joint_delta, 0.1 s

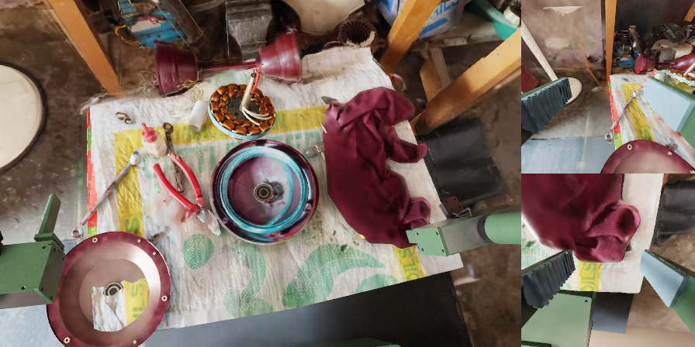R joints 131 -62 -123 -110 45 116 35, 383 -289 76, 18 3 -98, 16 -99 0, 75. L joints -70 -86 107 -142 20 56 -17, 464 395 189, 93 -1 -38, 0 -100 2, 86. Camera 287 72 743, 34 -7 -94, -11 -99 4

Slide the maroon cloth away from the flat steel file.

R494501491520493478491501
